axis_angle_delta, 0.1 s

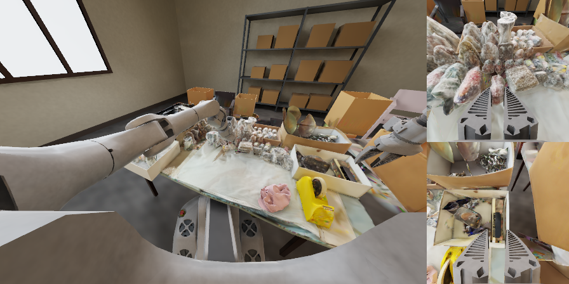R 164 -685 180, 23 -10 -97, -41 -91 0, 49. L 456 -103 86, 48 -33 -81, -53 -85 3, 35. Base. Camera -234 23 587, 81 0 -58, 0 -100 -1

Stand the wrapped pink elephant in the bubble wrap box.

right position: 0.0 0.0 0.0; gripper: 5.0
left position: -1.8 0.9 3.4; rotation: -0.58 0.71 0.39 2.4; gripper: 2.4
base: 0.0 0.0 0.0
